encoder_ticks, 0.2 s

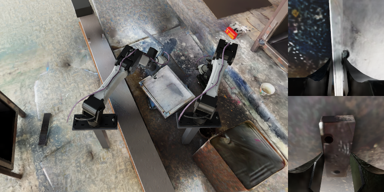R joints -26 168 97 -13 -5 -54, 370 -443 102, 13 4 -99, 48 -88 3, 47. L joints -32 177 122 -4 16 23, 465 -78 128, 27 -49 -83, -86 -51 1, 18. Camera -387 54 1296, 50 -4 -86, -3 -100 3
1755,3957,3147,1900,1988,1428,47,1687,4066,3441,1997,2226,2311,18

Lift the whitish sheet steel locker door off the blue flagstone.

1755,3859,3096,1841,1994,1428,4,1709,3914,3366,1915,2234,2306,0
